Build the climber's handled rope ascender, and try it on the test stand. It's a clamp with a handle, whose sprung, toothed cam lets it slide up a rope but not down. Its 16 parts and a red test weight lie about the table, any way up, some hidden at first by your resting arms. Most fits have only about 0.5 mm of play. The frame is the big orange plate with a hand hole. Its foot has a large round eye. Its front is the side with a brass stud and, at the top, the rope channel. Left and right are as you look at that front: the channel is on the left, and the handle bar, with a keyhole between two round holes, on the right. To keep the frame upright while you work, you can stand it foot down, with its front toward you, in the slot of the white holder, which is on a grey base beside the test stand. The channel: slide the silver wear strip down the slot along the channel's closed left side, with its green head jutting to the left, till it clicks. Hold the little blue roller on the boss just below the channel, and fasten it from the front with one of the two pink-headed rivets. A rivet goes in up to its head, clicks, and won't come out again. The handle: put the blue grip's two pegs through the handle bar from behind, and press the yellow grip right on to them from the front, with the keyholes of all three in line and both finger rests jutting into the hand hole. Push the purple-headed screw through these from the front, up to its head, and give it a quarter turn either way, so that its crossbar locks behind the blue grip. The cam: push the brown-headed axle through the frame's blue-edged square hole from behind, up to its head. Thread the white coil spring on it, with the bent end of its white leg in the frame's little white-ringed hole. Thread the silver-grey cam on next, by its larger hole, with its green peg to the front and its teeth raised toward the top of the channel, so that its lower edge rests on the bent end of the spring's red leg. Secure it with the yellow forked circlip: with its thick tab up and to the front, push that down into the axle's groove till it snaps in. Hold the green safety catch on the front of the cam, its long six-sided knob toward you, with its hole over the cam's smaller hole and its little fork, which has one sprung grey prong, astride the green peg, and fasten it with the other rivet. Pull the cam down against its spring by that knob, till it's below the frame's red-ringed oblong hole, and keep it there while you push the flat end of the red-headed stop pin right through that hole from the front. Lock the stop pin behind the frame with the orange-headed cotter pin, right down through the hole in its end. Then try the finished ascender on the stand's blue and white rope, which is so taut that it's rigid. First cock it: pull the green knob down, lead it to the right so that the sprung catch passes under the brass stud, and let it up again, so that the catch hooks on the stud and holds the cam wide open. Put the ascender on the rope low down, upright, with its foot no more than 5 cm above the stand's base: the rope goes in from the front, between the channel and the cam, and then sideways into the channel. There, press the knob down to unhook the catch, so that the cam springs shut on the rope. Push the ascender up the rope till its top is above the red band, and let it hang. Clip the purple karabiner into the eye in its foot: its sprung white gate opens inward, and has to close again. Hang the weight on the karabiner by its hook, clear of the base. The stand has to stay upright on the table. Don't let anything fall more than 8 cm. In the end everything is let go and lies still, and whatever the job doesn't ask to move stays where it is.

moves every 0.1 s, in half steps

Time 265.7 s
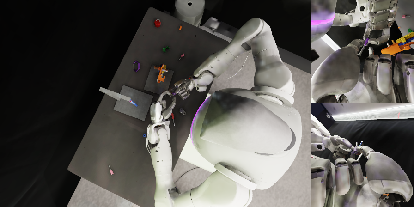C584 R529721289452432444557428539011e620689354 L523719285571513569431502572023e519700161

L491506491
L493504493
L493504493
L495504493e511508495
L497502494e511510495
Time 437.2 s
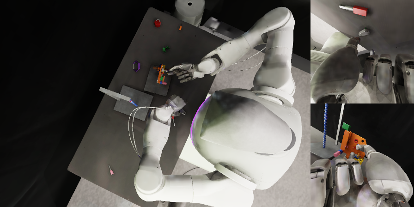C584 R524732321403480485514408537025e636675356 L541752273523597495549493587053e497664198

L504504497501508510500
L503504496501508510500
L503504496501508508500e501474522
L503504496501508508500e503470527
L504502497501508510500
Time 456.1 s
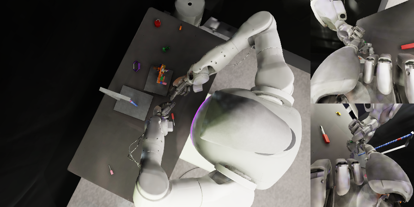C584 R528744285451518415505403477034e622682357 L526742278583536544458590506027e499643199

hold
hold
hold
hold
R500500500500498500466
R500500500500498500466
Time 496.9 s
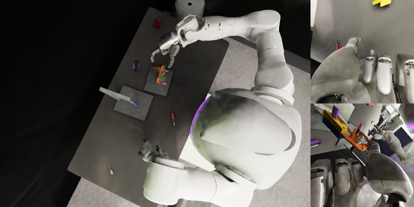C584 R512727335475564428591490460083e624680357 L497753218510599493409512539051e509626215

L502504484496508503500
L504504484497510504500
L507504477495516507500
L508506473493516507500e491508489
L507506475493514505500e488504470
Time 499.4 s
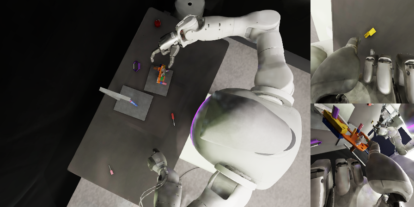C584 R512727335475564428591490460083e624680357 L506755200485597482435504576051e509630167

L507500495500506502500
L505500495500506502500e515508460
L504502497500506502500e521510446
L504500497500504502500
L503500496
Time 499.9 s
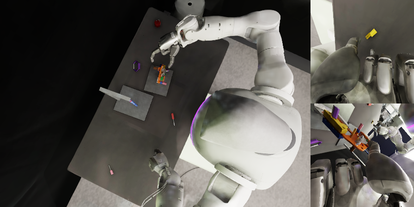C584 R512727335475564428591490460083e624680357 L508756199483597483439503579051e512632160

Le514506474
Le514506474
hold
hold
hold
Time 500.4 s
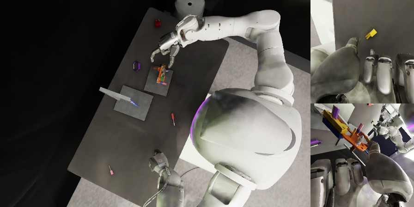C584 R512727335475564428591490460083e624680357 L508756199482597482439503579051e513633157

L500502500500502500465
L500506500500502500465
L500508498498502498491e514516468
L500508498e519518460
L498506500
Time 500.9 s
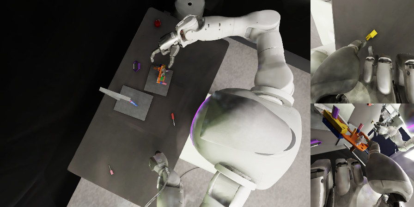C584 R512727335475564428591490460083e624680357 L507757199483597482440505580014e515635152

L498506500
L500506500
L500508498e511514481
L500508498500502500500e511514477
L498506500
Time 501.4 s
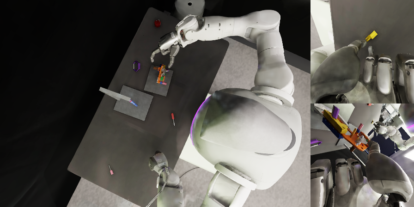C584 R512727335475564428591490460083e624680357 L507759198483597482441504581014e517638149

L498506500498502498500
L500506500
L500506498
L500506498e508512487
L500508500e508512485
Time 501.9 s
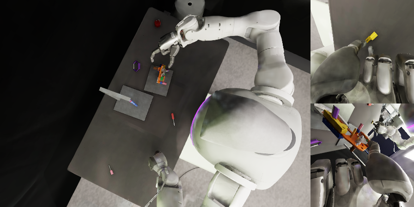C584 R512727335475564428591490460083e624680357 L507761198484597481442506581014e517640147

L498508500
L500506498500502500500
L500506498
L500508500498502498500
L500508500
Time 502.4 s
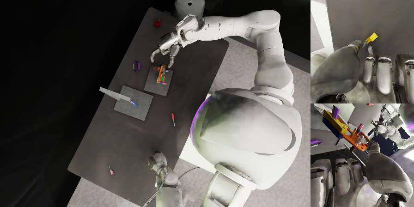C584 R512727335475564428591490460083e624680357 L507763198484597481443506582014e517642146

L500506498
L500506498
L498508498e508512487
L500504500e508510489
L500504500
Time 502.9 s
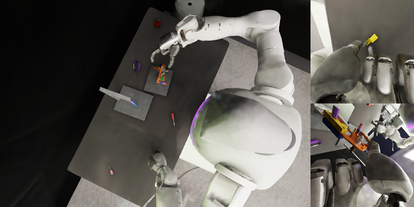C584 R512727335475564428591490460083e624680357 L506764197484597481443507582014e518644145

L500506500
L500508500
L500508498
L500506498500502500500
L500506500
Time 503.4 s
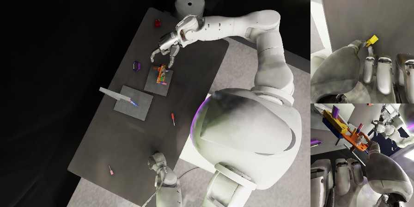C584 R512727335475564428591490460083e624680357 L506766197484597481444507582014e519646144

L500508500
L500508498
L500506498
L500506500
L500508500
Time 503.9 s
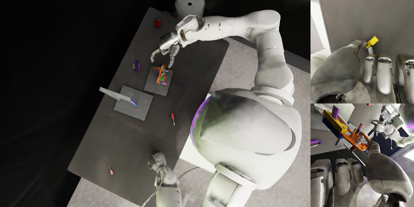C584 R512727335475564428591490460083e624680357 L506768197484597481444507582014e519649142

L500506500
hold
hold
hold
hold
L500500500500500500485
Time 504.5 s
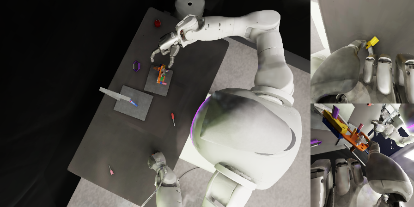C584 R512727335475564428591490460083e624680357 L506768197484597481444507582007e519649142

L500500500500500500485
hold
hold
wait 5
L500478500
L500454500
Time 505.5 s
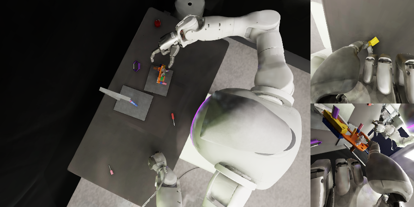C584 R512727335475564428591490460083e624680357 L507766197484597481444507582001e519647143

L496446501
L496448499
L496470499
L496492499e494486515
Le492494511
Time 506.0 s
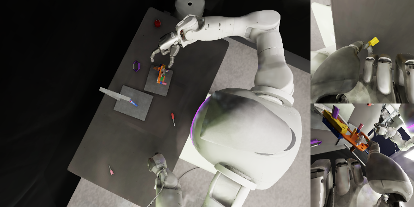C584 R512727335475564428591490460083e624680357 L506757197484597481444507582001e518635150

hold
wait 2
Le500500502
L498500500498498498500e498500502
L494502499498494498500e497500504
L490502497498492498500e496500503
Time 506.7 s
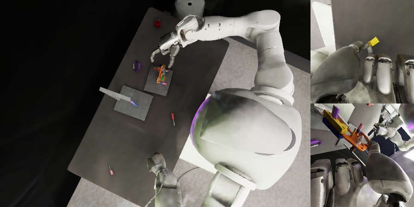C584 R512727335475564428591490460083e624680357 L505757197485597480442508581001e517634151

L488502496496490497500e495500505
L486504496496488497500e495500507
L484504496496484497500e493502507
L484504496495482495500e493500509
L484504496495482493500e490500511
